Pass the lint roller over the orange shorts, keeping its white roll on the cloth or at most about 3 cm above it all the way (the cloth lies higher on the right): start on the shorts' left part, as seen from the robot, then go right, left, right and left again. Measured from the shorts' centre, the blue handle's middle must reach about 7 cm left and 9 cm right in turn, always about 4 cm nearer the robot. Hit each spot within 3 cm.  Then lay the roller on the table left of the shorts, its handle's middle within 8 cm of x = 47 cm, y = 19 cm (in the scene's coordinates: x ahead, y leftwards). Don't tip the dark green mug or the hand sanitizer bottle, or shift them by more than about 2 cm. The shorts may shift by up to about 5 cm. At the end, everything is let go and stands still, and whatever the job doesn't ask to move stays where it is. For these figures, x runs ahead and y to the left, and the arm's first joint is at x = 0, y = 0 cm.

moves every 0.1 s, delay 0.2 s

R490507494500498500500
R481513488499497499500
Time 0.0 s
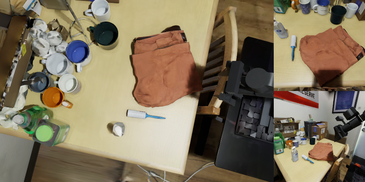C584 R568725281430568520526499597074

R471521482499496498494
R466531480498496497494
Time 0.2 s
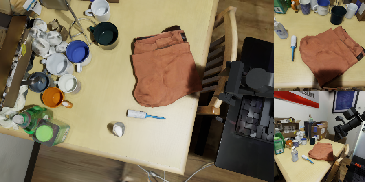C584 R568725281429568520526499597074

R464534482498498496500
R464533483498499497500
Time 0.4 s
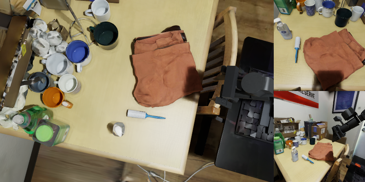C584 R563727277428567516521499598067

R465534483499500498493
R464533483499500499494
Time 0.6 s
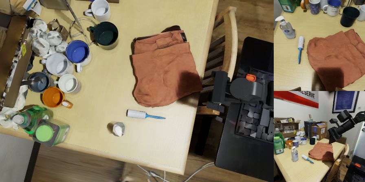C584 R559730275428568514518499598068

R464532483
R464533483499501499500
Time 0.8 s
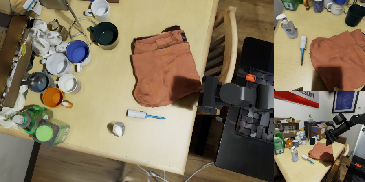C584 R552736271429570512516500599061

R464534484499502499493
R463533484499502500493
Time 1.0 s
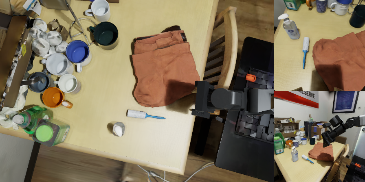C584 R548739269429569511515500599063

R463532484
R464532484499502501500
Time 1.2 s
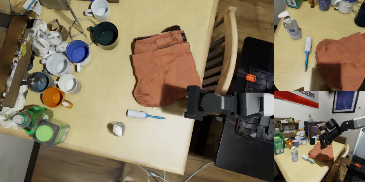C584 R542745266430571510514500599055

R465534485499503502493
R466536485499503501493
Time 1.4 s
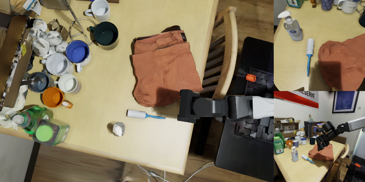C584 R537749263430570509513500599055

R476528490499503501500
R479528492499503500500
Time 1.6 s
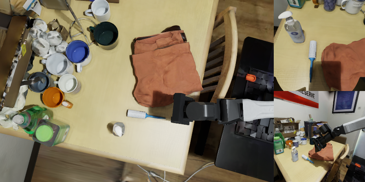C584 R532754261429570509513501599048

R482526493499503499500
R481529493500503498500
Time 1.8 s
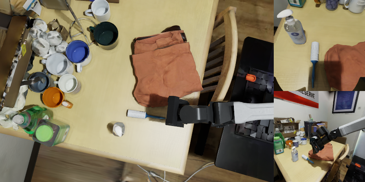C584 R529758259429570509514501599049

R487527493500502497500
R492527495500502496494
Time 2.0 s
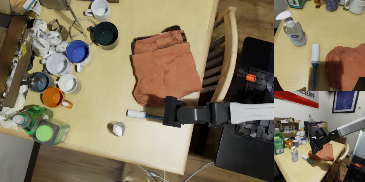C584 R525759259428569509514502599048

R494525497500502496494
R493525498500502496500
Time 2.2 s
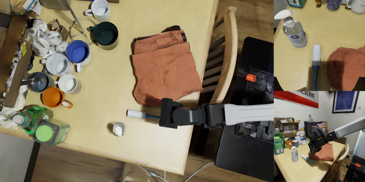C584 R523762257429569509514502599046

R495526497500502496500
R497526497500502495500
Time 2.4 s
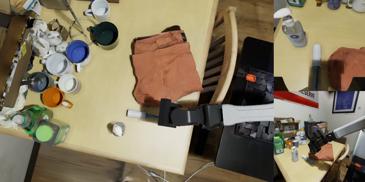C584 R522763257429570509514502599041

R498525497500501495500
R497524497500501495500
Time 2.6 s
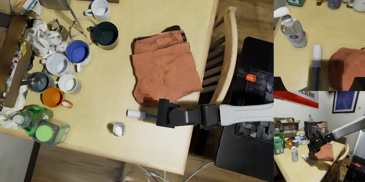C584 R521765257429570509515502599042

R498525496500501495500
R499523497500501495500
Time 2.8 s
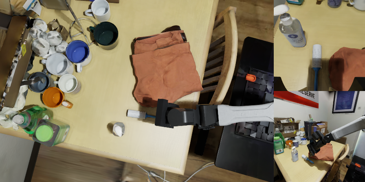C584 R521766257430571509515502599042

R502522497500501495500
R502519497500501496500
